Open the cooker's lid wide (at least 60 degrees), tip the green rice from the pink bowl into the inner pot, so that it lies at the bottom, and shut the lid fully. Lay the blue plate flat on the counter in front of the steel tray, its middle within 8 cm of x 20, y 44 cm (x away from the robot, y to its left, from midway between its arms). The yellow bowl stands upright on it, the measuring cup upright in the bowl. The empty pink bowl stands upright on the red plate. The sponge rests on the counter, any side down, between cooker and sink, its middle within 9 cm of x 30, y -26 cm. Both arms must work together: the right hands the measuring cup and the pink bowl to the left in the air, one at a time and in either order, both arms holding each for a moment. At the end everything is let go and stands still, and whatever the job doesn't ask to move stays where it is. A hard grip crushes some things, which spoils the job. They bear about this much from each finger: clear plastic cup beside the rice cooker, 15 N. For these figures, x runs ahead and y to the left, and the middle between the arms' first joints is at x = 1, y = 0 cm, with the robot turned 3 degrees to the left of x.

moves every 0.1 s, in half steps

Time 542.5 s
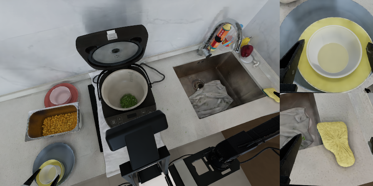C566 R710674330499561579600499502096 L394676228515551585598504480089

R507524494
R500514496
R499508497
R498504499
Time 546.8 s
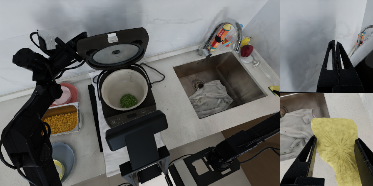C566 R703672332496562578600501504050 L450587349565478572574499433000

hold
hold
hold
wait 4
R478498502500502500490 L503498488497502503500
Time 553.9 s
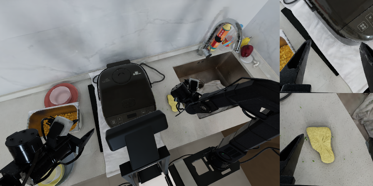C566 R559662320517579559596500473089 L448623274531564570591500459069

hold
hold
hold
hold
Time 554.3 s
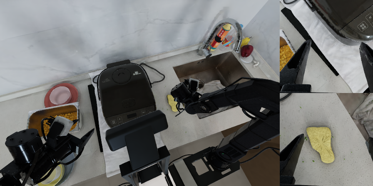C566 R559662320517579559596500473090 L448623274531564570591500459069

hold
hold
hold
hold
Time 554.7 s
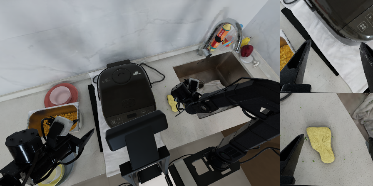C566 R559662320517579559596500473090 L448623274531564570591500459069

done
